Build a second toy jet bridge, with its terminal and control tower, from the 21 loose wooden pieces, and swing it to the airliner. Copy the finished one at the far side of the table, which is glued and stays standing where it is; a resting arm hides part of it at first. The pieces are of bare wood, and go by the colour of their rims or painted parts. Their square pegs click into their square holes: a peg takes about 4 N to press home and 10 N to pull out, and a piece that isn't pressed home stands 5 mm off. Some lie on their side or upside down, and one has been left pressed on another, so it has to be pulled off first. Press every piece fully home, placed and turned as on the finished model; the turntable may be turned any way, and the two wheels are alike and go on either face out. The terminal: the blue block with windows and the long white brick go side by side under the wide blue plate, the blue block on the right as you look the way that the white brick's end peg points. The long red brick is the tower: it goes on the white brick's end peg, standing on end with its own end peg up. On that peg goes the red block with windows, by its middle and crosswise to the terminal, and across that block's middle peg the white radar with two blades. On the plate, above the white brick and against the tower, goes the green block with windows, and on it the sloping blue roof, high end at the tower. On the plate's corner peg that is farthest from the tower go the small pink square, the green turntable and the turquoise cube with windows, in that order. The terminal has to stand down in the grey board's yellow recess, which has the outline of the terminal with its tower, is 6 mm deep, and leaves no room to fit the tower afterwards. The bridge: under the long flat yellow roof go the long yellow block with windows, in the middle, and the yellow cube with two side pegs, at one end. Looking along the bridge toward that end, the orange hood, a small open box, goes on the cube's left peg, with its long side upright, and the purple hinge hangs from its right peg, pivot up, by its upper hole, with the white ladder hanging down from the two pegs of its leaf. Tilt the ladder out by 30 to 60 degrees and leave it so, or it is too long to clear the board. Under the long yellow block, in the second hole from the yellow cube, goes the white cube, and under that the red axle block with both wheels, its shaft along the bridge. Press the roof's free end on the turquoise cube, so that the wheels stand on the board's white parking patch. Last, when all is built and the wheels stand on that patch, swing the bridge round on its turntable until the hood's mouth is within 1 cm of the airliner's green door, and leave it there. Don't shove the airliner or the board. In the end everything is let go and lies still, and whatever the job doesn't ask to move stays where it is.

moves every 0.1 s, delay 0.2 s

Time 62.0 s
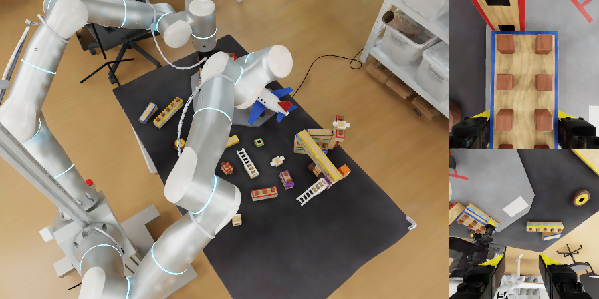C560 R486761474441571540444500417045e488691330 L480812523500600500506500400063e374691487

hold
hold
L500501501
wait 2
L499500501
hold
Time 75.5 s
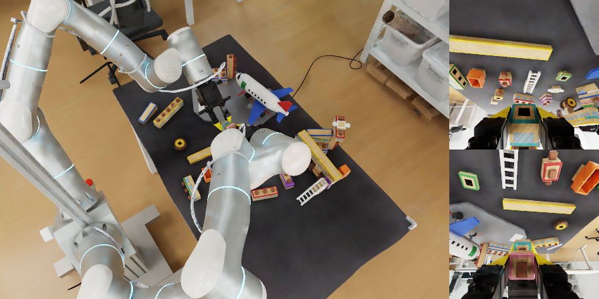C560 R509771427456561566417500444031e500685277 L503783435545561435583500556031e368683483

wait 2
R509489487 L491500515
R517477475 L481500529
R508491490497494487490 L465495546507499505490
R491513510494487476490 L454490553514499509490
R463532526490478472490 L452481555519499510490
R456542531488475471490 L452476554521499511490
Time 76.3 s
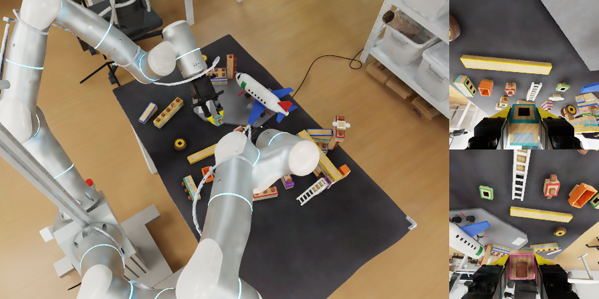C560 R514768422461568562420508440031e498683275 L493784445540567437584502555031e361679482

R457544533487474472490 L452474553522499510490
R457545532485473474490 L454472553521499510490
R459544533483471476490 L453472551521500511490
R462541535482471478490 L455472551521500510490
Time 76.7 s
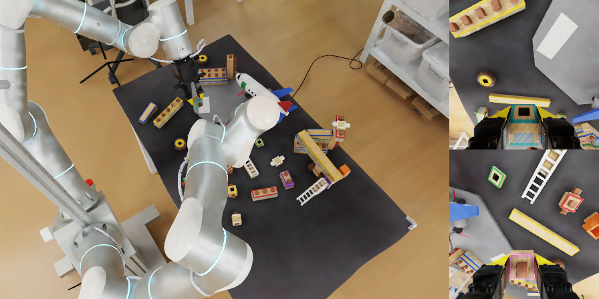C560 R499785435478591534457523413031e490679301 L469778466523589461583503556031e344667472

R464539537482471480490 L456471549521500510490
R463539537481470482490 L455472548521500510490
R475539526489483490490 L466476538517500507490
R486537517498495497490 L476480527512500505490
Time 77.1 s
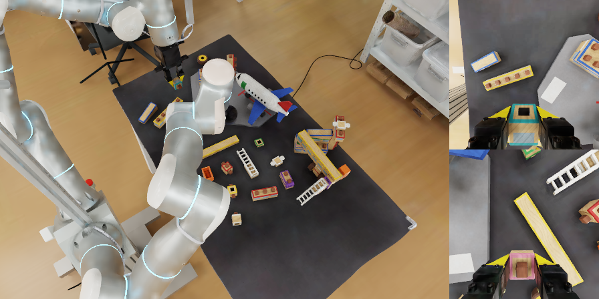C560 R486801445498600502502502400031e480681326 L449772485505599489583502556031e333661465

R499524502 L487488513506500503490
R502512497 L498493504
R500502500 L500497500
hold
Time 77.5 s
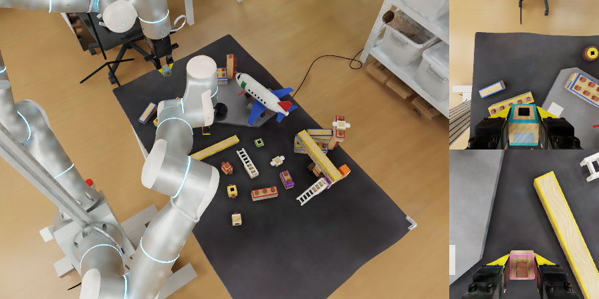C560 R483810449501600500507500400031e475686338 L443767492500600500583500556031e328660461

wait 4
R499509500
R499518500
R500519497
R501514495
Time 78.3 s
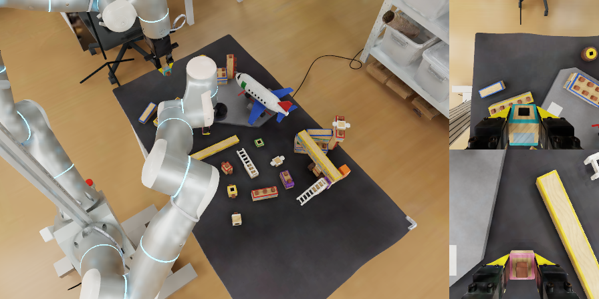C560 R482812451501600502507502400031e475687338 L443766492500600500583500556031e328659461

R502506497
R501502498
R501502498
R501502498
